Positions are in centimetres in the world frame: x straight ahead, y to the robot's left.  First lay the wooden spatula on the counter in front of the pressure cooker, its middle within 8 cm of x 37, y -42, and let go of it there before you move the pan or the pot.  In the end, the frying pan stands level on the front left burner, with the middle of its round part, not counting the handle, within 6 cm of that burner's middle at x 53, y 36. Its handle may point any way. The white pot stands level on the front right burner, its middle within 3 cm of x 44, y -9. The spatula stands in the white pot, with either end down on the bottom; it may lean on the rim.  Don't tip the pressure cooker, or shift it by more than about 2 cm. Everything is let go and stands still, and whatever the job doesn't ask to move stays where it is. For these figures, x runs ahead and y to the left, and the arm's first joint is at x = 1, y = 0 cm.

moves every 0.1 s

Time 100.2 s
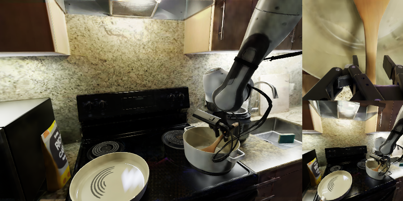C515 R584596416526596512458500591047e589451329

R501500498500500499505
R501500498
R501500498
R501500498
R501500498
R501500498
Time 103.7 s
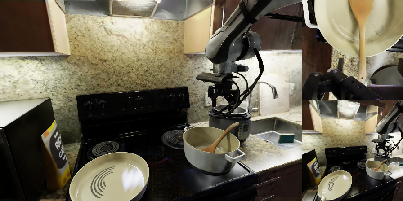C515 R580559413507600503458500591085e592445302

hold
hold
hold
hold
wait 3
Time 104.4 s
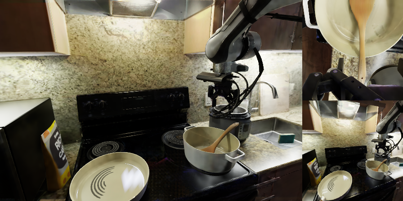C515 R579559413506600503458500591085e593445302

hold
hold
hold
hold
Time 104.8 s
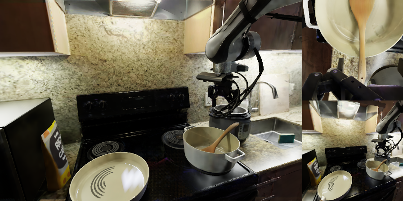C515 R579559413506600503458500591085e593445302

done
